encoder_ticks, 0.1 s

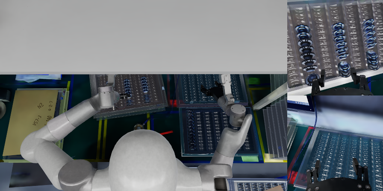R joints -5 14 25 -117 -14 54 53, 459 -335 170, 79 21 -58, 26 -97 0, 71. L joints -48 45 60 -113 -135 28 79, 418 127 133, 34 -14 -93, 4 -98 17, 57. Camera 36 4 1222, 33 0 -94, -1 -100 -1
1989,2203,2333,714,1887,2663,2650,71,1502,2563,2730,764,508,2363,2944,57

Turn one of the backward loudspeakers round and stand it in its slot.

1989,2203,2333,714,1887,2663,2650,71,1333,2529,2928,783,460,2235,2954,53
